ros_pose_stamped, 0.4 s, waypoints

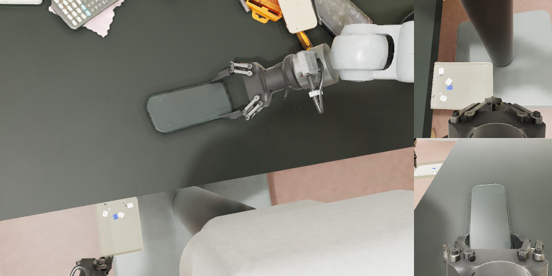R 273 -22 15, -9 70 -71, 99 13 0, 79. L -24 250 -24, 17 -34 -92, -98 1 -18, 2. Camera 172 188 859, 2 -20 -98, -15 -97 20
right_pose: {position: {x: 0.2728, y: -0.0222, z: 0.0152}, orientation: {x: -0.612, y: -0.694, z: -0.251, w: 0.286}}
right_gripper: {position: 0.0786}
left_pose: {position: {x: -0.0243, y: 0.2503, z: -0.0239}, orientation: {x: 0.679, y: -0.708, z: 0.185, w: 0.059}}
left_gripper: {position: 0.0016}

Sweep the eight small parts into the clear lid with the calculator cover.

right_pose: {position: {x: 0.2722, y: -0.0229, z: 0.0112}, orientation: {x: -0.612, y: -0.694, z: -0.251, w: 0.285}}
right_gripper: {position: 0.0375}
left_pose: {position: {x: -0.0426, y: 0.2508, z: -0.0146}, orientation: {x: 0.679, y: -0.708, z: 0.185, w: 0.059}}
left_gripper: {position: 0.0000}
